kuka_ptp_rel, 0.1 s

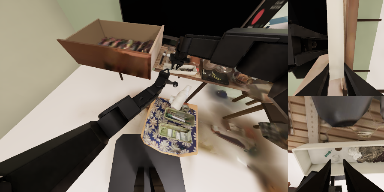R joints -78 23 95 -61 -99 -44 69, 690 -195 36, 2 -1 -100, -12 -99 0, 27. L joints 32 6 -52 58 -68 7 -19, 672 -141 22, 89 -46 -1, 0 1 -100, 30. Torso joints 128. Base. Camera 219 25 437, 51 0 -86, 0 -100 0

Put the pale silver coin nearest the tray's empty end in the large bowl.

R: PTP_REL {A1 0.35, A2 -0.08, A3 0.00, A4 0.00, A5 0.00, A6 0.00, A7 -0.25}
R: GRIP(28.0)
L: GRIP(22.1)
